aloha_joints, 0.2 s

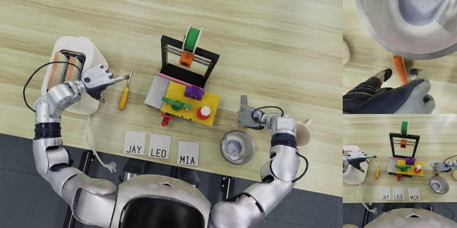R joints -58 -54 71 52 -112 -45 -65, 302 -247 29, 12 -24 -96, 3 97 -24, 30, tips -4 75 134, -1 118 133, -11 81 86, -26 81 86, -39 85 77. L joints -17 58 5 19 28 -55 -36, 296 222 144, -1 -24 -97, 79 -60 14, 91, tips -8 43 135, -11 156 125, 12 82 88, 27 82 88, 40 86 80. Camera 132 14 819, 17 1 -98, 19 -98 2
[-0.299, 1.011, 0.086, 0.337, 0.490, -0.968, -0.623, 1.00, -0.008, 0.043, 0.135, -0.011, 0.156, 0.125, 0.012, 0.082, 0.088, 0.027, 0.082, 0.088, 0.040, 0.086, 0.080, -1.005, -0.941, 1.247, 0.907, -1.956, -0.793, -1.130, 0.32, -0.004, 0.075, 0.134, -0.001, 0.118, 0.133, -0.011, 0.081, 0.086, -0.026, 0.081, 0.086, -0.039, 0.085, 0.077]

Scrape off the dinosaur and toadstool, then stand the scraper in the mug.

[-0.299, 1.011, 0.086, 0.337, 0.490, -0.968, -0.623, 1.00, -0.008, 0.043, 0.135, -0.011, 0.156, 0.125, 0.012, 0.082, 0.088, 0.027, 0.082, 0.088, 0.040, 0.086, 0.080, -1.000, -0.915, 1.264, 0.970, -1.959, -0.759, -1.155, 0.36, -0.004, 0.076, 0.134, -0.002, 0.118, 0.133, -0.011, 0.081, 0.086, -0.026, 0.081, 0.086, -0.039, 0.085, 0.077]
